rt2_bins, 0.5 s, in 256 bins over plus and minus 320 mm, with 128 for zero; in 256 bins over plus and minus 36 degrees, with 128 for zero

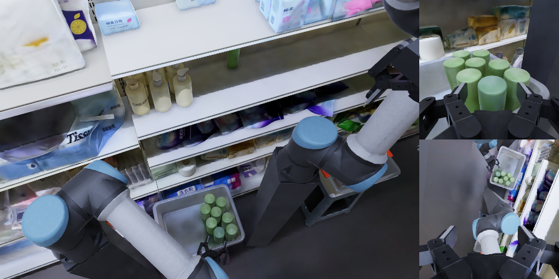R -196 -268 602, 10 -2 -99, 96 27 9, 85. L -64 -63 -470, 76 -57 -31, -60 -80 0, 70. Camera -327 66 939, 49 -17 -85, -34 -94 0

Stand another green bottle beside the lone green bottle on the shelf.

0 128 128 128 128 128 128 0 132 125 120 128 128 128 46
